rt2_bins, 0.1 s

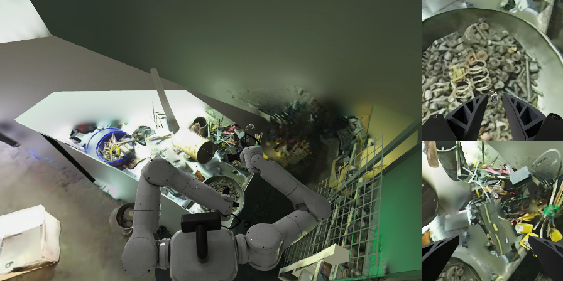R 463 -204 204, 56 9 -82, 16 -99 0, 89. L 281 -117 54, 41 -11 -91, -26 -97 0, 29. Camera -130 -19 1271, 54 -4 -84, -7 -100 0

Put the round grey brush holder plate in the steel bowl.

0 128 128 128 128 128 128 1 129 128 141 128 128 128 171
